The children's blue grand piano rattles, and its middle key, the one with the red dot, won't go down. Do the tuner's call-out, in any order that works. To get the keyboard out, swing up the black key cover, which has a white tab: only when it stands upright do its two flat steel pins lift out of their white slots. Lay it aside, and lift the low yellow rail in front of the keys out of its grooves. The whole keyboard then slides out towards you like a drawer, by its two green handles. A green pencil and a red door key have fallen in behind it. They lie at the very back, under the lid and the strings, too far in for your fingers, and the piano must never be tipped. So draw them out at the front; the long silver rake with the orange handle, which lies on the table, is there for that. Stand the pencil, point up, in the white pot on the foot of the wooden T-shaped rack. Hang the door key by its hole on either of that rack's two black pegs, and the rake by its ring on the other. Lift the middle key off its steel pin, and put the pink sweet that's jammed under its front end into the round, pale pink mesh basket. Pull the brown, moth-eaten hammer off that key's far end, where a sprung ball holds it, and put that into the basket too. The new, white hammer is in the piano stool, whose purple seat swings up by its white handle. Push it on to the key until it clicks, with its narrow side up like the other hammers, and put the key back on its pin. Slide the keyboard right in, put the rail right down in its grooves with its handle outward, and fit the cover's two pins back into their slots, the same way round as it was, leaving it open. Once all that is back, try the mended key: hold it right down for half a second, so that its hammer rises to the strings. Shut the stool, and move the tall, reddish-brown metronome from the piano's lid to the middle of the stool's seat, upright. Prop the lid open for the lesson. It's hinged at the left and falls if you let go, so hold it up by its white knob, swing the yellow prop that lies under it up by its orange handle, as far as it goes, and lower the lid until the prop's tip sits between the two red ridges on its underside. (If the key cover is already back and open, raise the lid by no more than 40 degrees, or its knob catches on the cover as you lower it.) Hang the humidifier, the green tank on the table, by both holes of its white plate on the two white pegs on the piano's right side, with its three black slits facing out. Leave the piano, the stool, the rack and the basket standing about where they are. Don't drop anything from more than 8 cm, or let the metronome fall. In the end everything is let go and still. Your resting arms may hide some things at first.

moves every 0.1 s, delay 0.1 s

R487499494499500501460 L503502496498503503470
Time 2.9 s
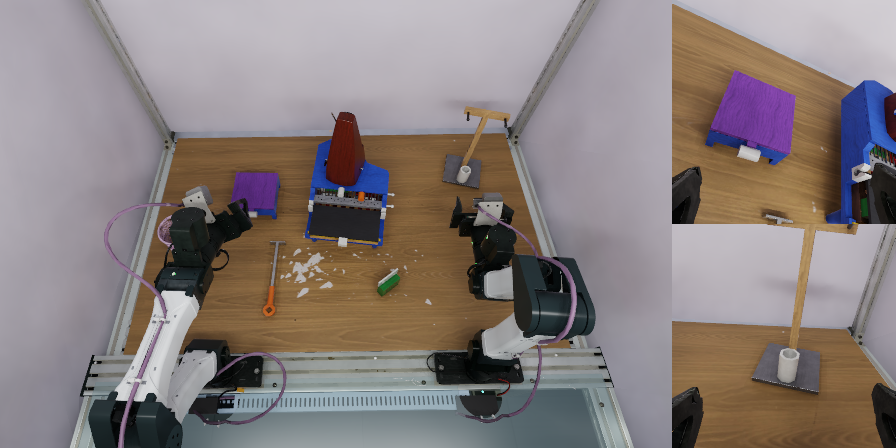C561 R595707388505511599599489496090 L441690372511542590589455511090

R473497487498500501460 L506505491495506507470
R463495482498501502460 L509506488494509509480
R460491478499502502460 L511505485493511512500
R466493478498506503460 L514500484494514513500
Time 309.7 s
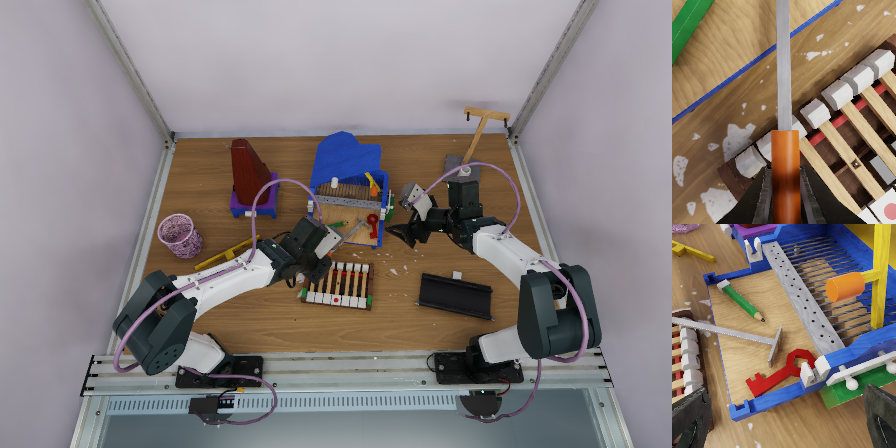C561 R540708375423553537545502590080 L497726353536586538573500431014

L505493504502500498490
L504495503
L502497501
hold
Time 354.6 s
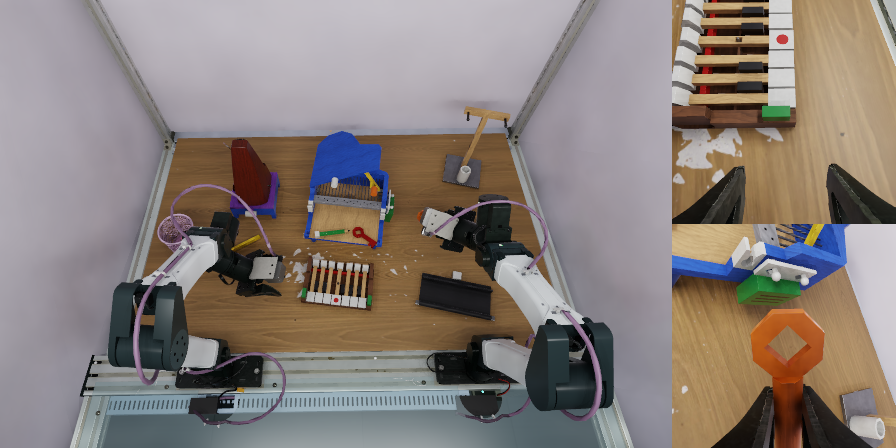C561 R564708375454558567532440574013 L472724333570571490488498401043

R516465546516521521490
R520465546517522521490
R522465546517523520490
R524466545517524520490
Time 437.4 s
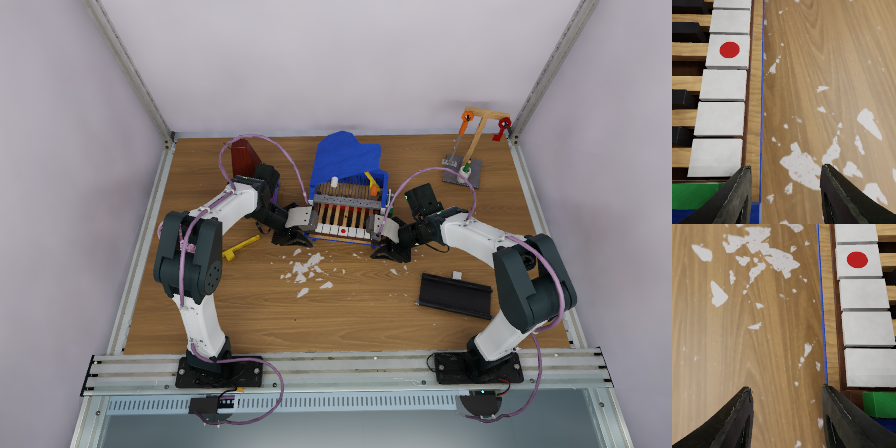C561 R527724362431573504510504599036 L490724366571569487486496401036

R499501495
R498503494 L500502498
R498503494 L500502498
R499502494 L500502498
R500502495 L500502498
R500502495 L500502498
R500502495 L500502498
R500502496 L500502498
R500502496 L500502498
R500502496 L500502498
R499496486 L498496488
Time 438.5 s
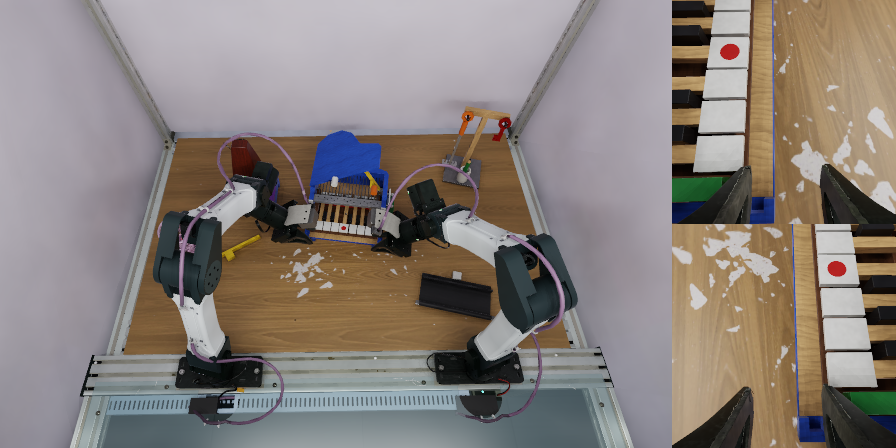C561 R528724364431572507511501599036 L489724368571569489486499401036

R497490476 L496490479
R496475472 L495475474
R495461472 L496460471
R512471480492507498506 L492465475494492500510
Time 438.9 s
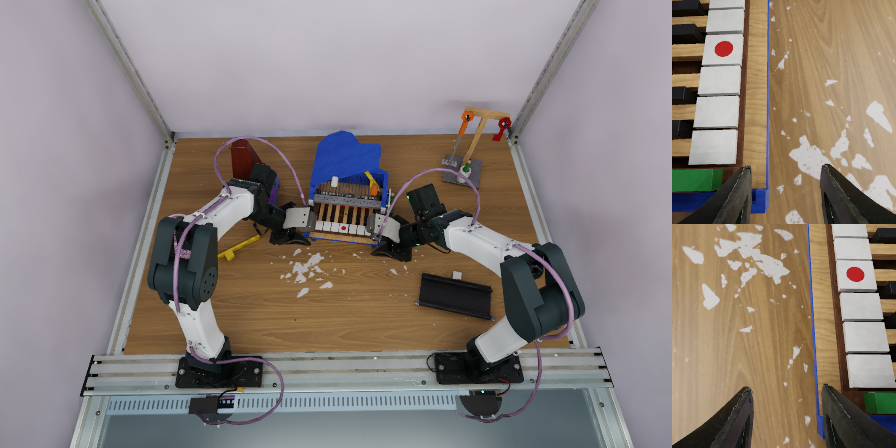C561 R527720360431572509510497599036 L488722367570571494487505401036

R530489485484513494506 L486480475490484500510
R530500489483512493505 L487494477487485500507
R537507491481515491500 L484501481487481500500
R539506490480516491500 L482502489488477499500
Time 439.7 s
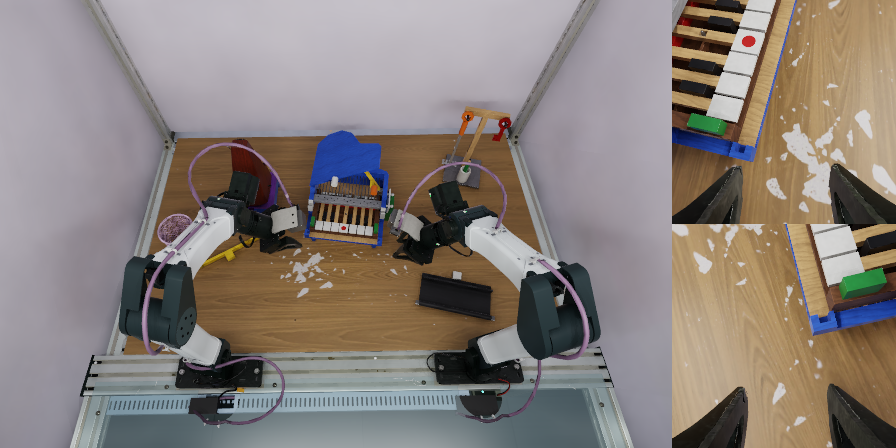C561 R543719357443582509532512594042 L482715362569571513514504401045

R545504490478521490500 L477503492491470498500
R543505488477522490500 L477503494491469498500
R540508486476522490500 L477504496491469498500
R538510485474522490500 L477507496491469498500
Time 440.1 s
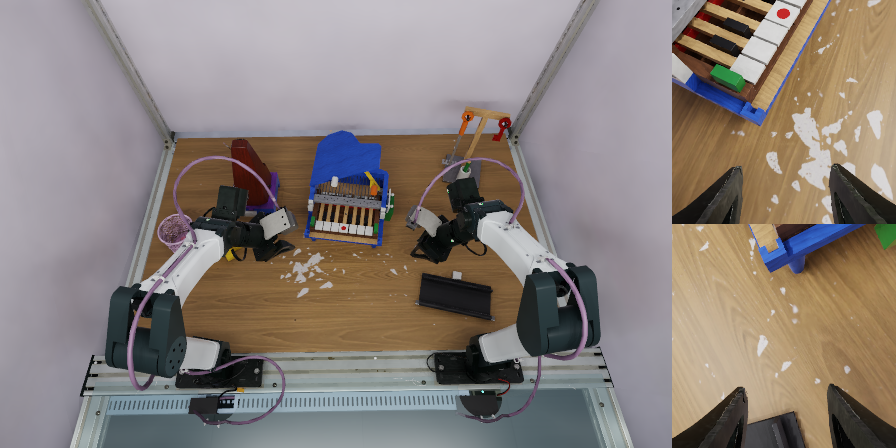C561 R556720358452588509551519584042 L476715361564571529539503408045

R536511485474522490500 L476509496491469498500
R534510485474522490500 L476511495492469498500
R532509485474522490500 L475511496492468498500
R530508484474523490500 L474512496493468498500
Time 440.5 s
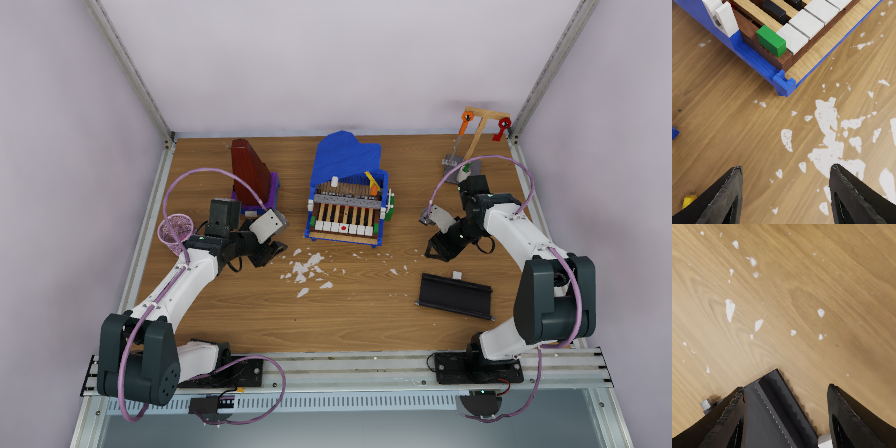C561 R565724358462592504567525570042 L470716362556572542560501420045

R529508484474523489500 L474512497493468498500
R527508483474524489500 L475514496493468498500
R526507483475524489500 L475515496493468498500
R523507482475524489500 L475516496493468498500
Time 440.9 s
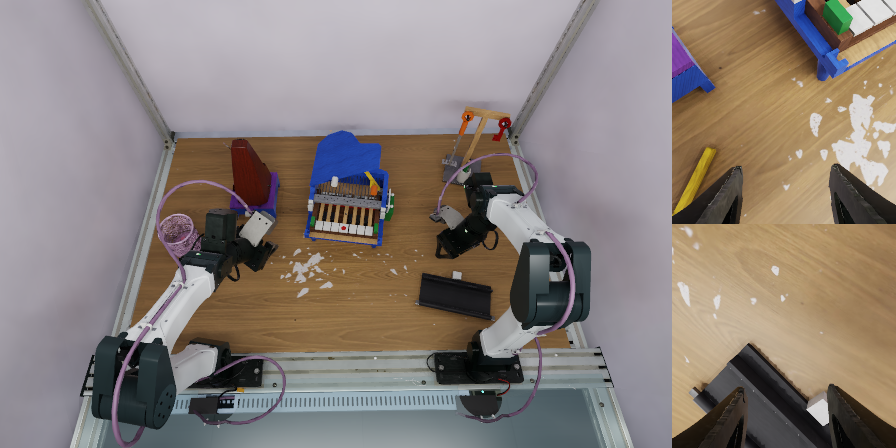C561 R575728358473596494583527548042 L462718362539572557582500443045

R521506482474524489500 L476516495494469498500
R518506482474524489500 L476517494494469498500
R516505482474525490500 L475518494495469499500
R514505481474525489500 L474518494495469499500
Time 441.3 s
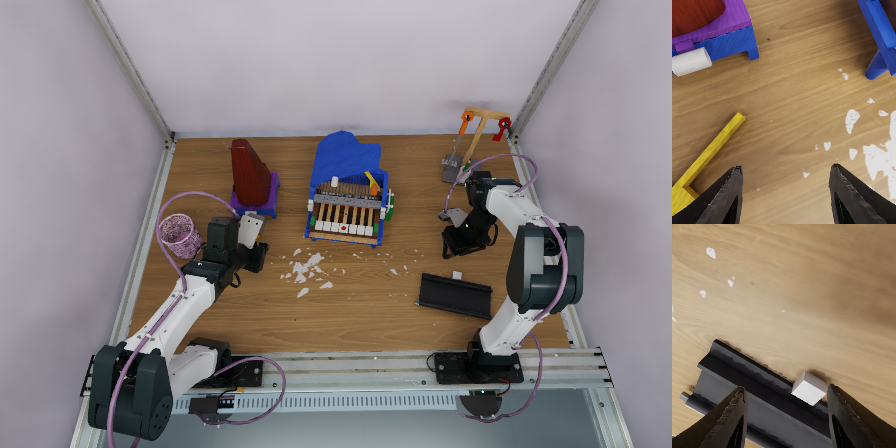C561 R581731357480596483594524526042 L455721362523574564595499468045

R513503480474525489500 L474519494495468499500
R511503480474525489500 L473520494496468499500
R510502480473525489500 L473521493496468499500
R508502479473525489500 L472523493495468500500
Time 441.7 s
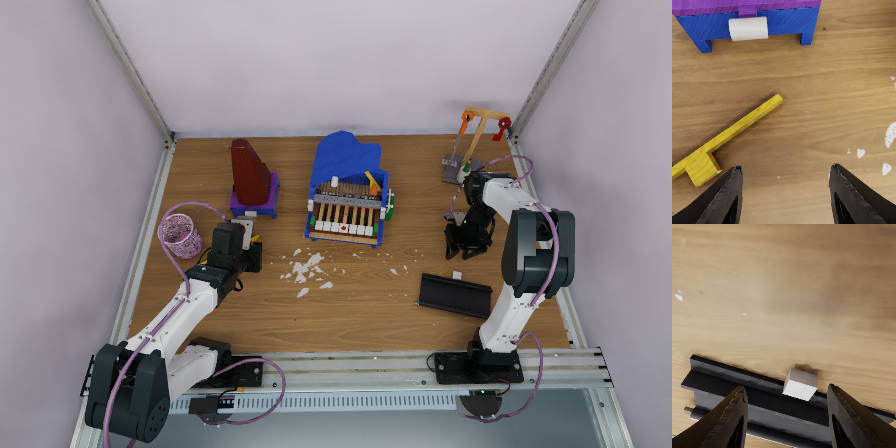C561 R584735357484595472599517502042 L448725362505574567600498495045

R508501479473525488500 L472524492495467500500
R505497479477519491500 L474523492495469500500
R504493479482513494500 L476521491496472500500
R503490480486508496500 L478519491496476500500
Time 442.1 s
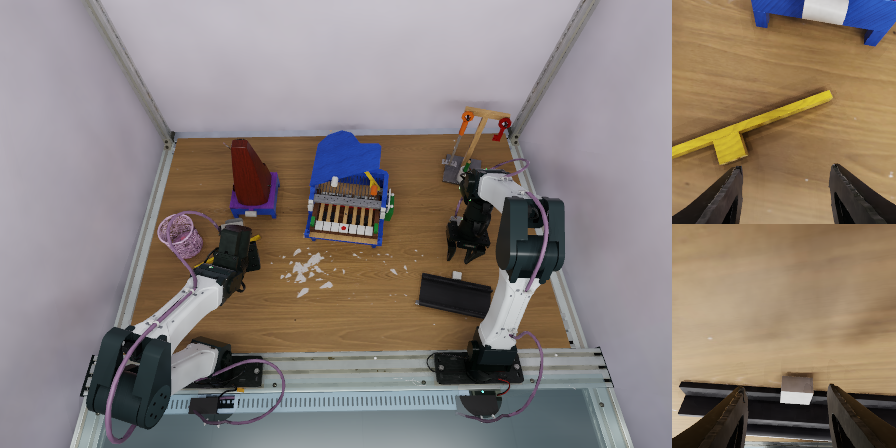C561 R586738356486591461598507482042 L441729362487576564598498522045

R502489481488505498500 L484515491497482501500
R502489482489504499500 L486514491497485501500
R501489483489503499500 L487513490497487501500
R501490484490503499500 L487514490496487501500
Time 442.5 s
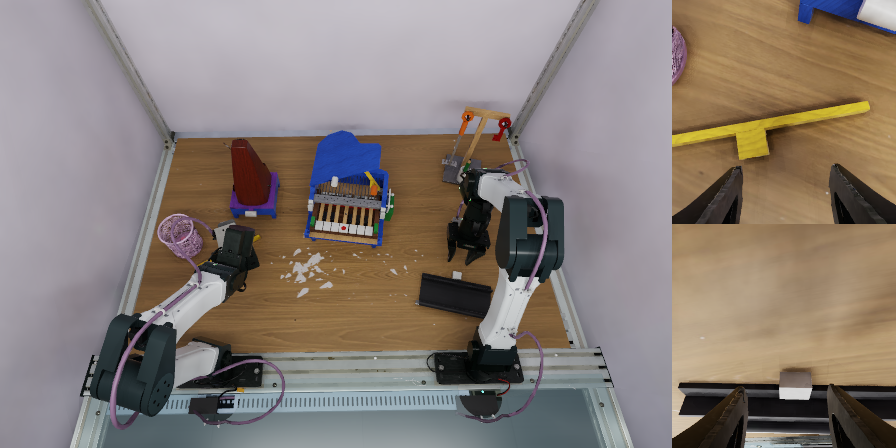C561 R586737355486590459597505478042 L437732362477576561593497537045

R500492485491502500500 L487515489495487502500
R500495486492501500500 L486515489495487502500
R500496489494500500500 L488513490495488502500
R499498493496500500500 L491509491496491502500
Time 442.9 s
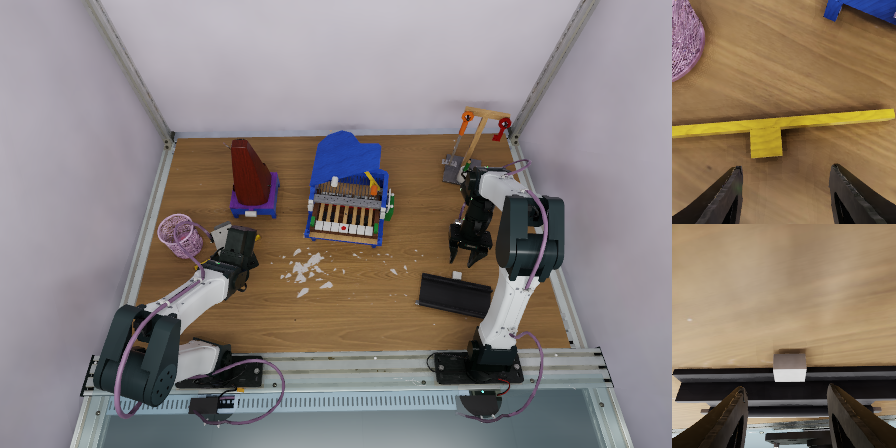C561 R586736353486588454597502475042 L435734361472576558589498546045

R500499497 L493507492496494502500
R500500500 L494505493497496502500
L495504493497497502500
R500501502 L495504493497497502500
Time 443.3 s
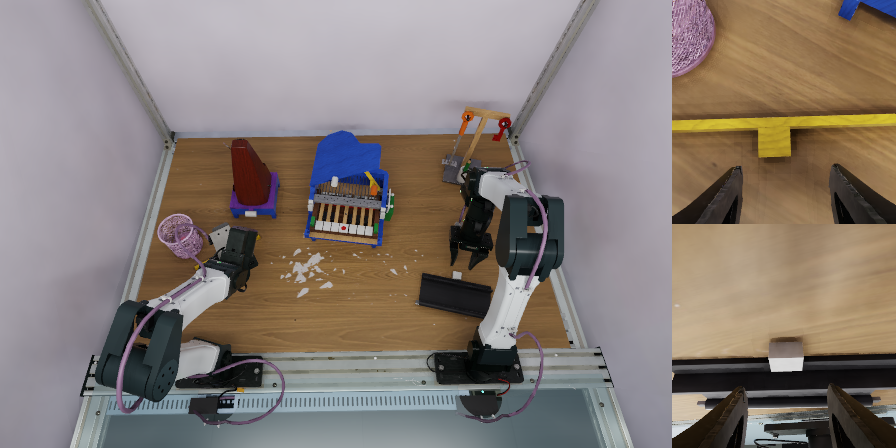C561 R586735351486586451597501475042 L434735361470576557587498550045

L496505493496497502500
L497505493496498502500
L498504494496499501500
L499501496
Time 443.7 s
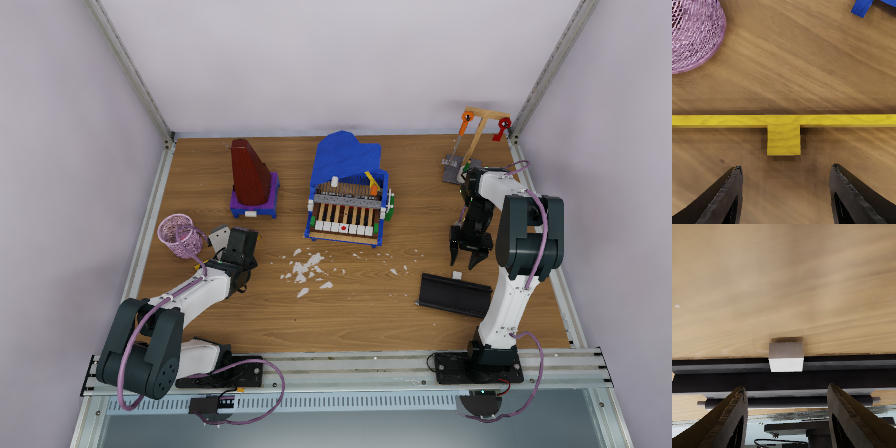C561 R586735351486586451597501475042 L432736360467577555585500552045

hold
hold
L501497502
L501497503
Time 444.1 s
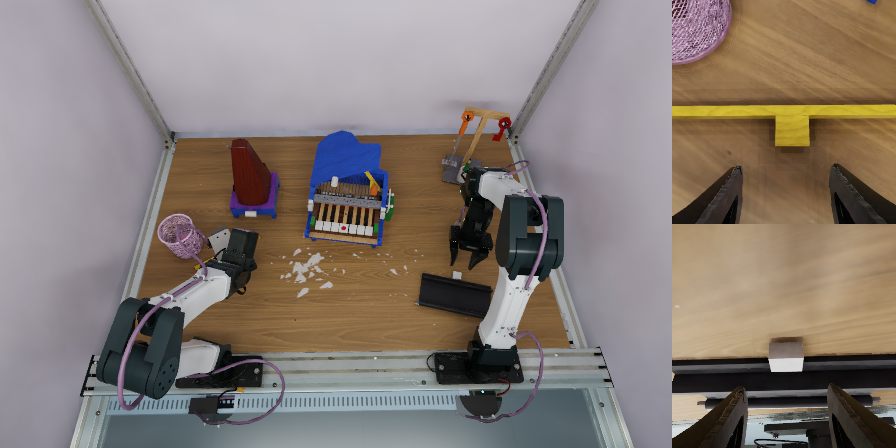C561 R586735351486586451597501475042 L432737358466578552585502552046

L502497503
L501497503
L501497503
L502497503
L501497503
L501498502
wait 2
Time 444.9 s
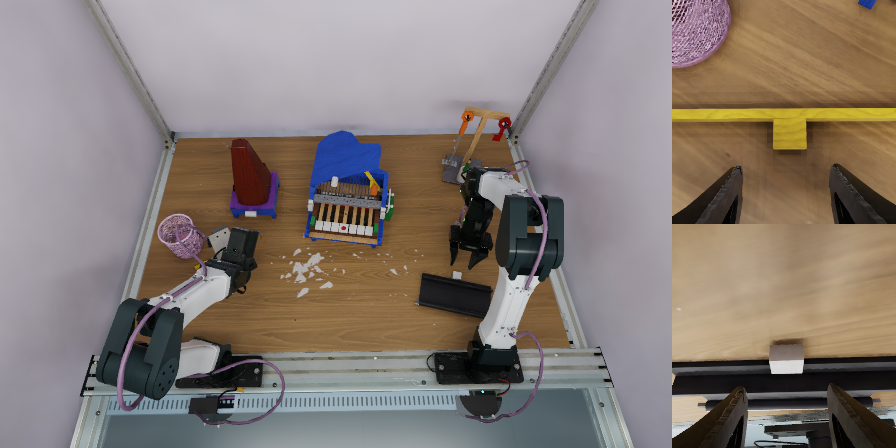C561 R586735351486586452597501475042 L432736359466578553585501552046

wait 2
L499506505
L497511509500501500500
L496515511
L496516510
L497514509
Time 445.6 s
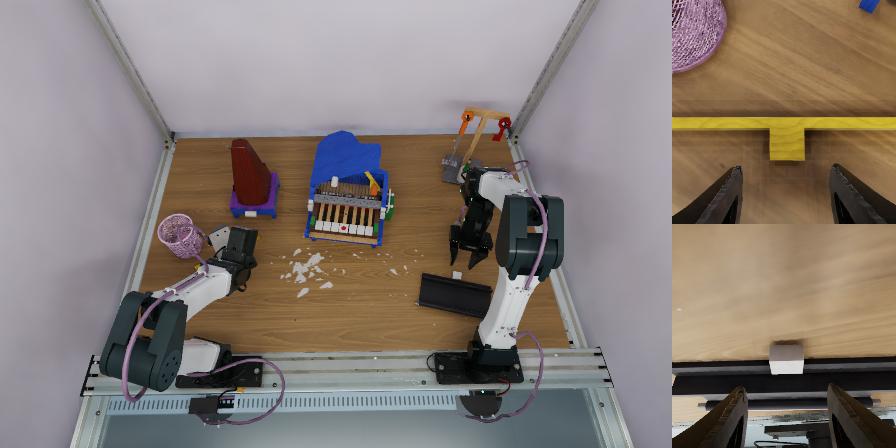C561 R586735351486586452597502475042 L431738361466577553585501553046

L498513507
L497513506
L497514504
L497514504
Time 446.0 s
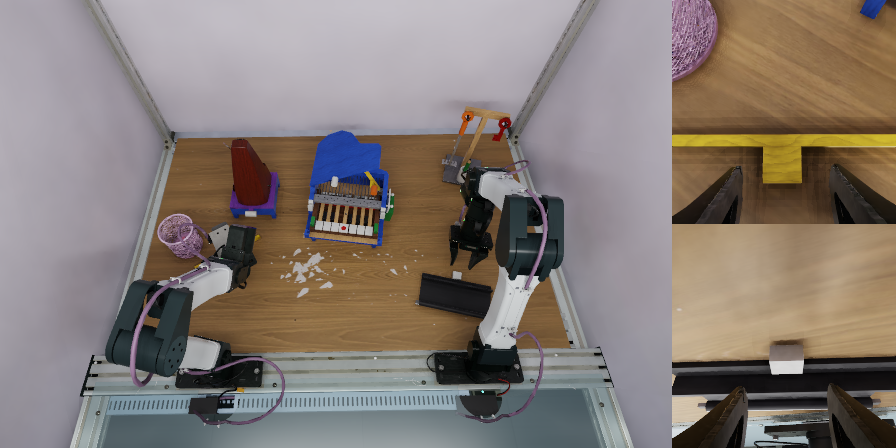C561 R586735351486586452597502475042 L431740364466577554585500553046

L497514502
L498512500
L498510499
L499509497
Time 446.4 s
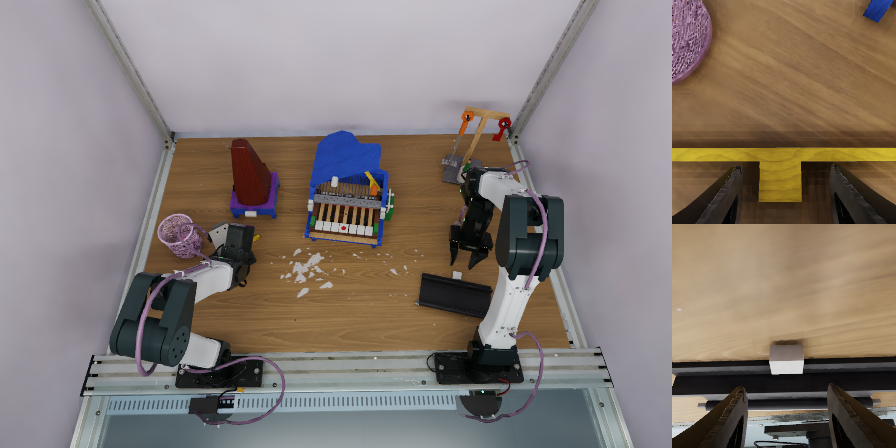C561 R586735351486586452597502475042 L430741365466577555585500552046

L499509496
L499510495498502500500
L499510495497502500500
L499509494497502500500
